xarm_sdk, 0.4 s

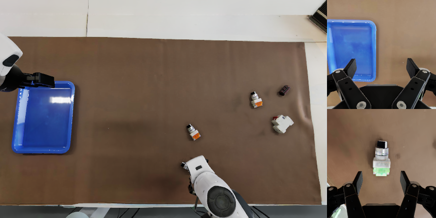R 296 -149 67, 1 0 -100, 93 -37 1, 69. L 603 378 320, 9 0 -100, 2 -100 1, 88. Camera 454 2 875, 14 -2 -99, 0 -100 2
right.set_servo_cartesian([296.0, -149.4, 67.3, 179.5, -0.5, 68.5])
right.set_gripper_position(667)
left.set_servo_cartesian([602.8, 378.3, 320.2, 179.6, -5.3, 1.4])
left.set_gripper_position(850)

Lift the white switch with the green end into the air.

right.set_servo_cartesian([298.1, -146.4, 31.1, 179.7, 0.2, 67.0])
